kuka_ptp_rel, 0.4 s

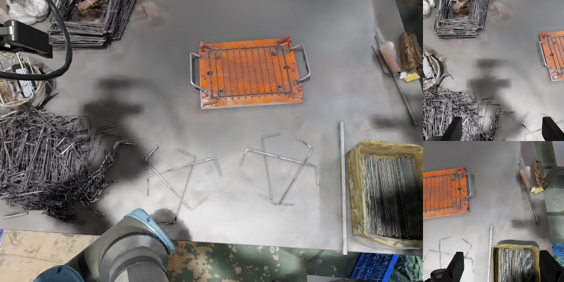R joints -72 -54 -112 -79 83 15, 374 -336 403, 47 0 -88, 1 -100 1, 87. L joints -45 -54 -110 -86 72 40, 370 344 399, 46 -1 -89, 2 -100 2, 88. Camera 78 4 750, 40 6 -91, 8 -100 -3

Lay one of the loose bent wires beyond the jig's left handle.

L: PTP_REL {A1 -1.64, A2 1.37, A3 -2.43, A4 0.02, A5 1.80, A6 -4.41}
L: GRIP(45.7)
